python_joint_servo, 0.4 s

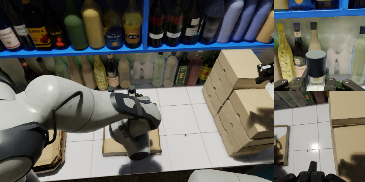R joints -10 -47 -19 -134 1 102 -23, 330 -460 481, 31 13 -94, 0 -99 -14, 0. L joints -43 2 -11 -148 113 116 -151, 466 -6 255, 98 7 -20, 7 -100 -1, 29. Camera -110 -21 962, 64 -1 -77, -2 -100 0
right.servo_j([-0.167, -0.816, -0.325, -2.339, 0.009, 1.774, -0.402])
right.gripper.move(0.000)
left.servo_j([-0.757, 0.027, -0.184, -2.588, 1.965, 2.027, -2.640])
left.gripper.move(0.029)

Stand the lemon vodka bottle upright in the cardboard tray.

left.servo_j([-0.766, 0.070, -0.193, -2.574, 1.977, 1.977, -2.673])
left.gripper.move(0.000)
